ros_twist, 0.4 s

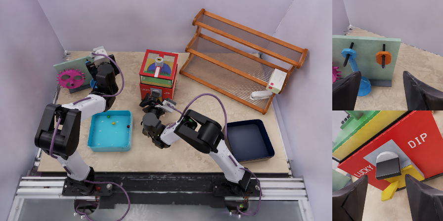R 389 46 99, 98 -18 0, -14 -78 -61, 57. L 493 275 206, 92 39 -10, 39 -92 5, 64. Camera -155 3 963, 48 -2 -88, 0 -100 2

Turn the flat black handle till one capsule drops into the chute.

right_twist: {linear: {x: -0.003, y: -0.015, z: -0.007}, angular: {x: 1.96, y: -0.35, z: -0.01}}
right_gripper: {position: 0.058}
left_twist: {linear: {x: 0.000, y: 0.000, z: 0.000}, angular: {x: 0.00, y: 0.00, z: 0.00}}
left_gripper: {position: 0.063}
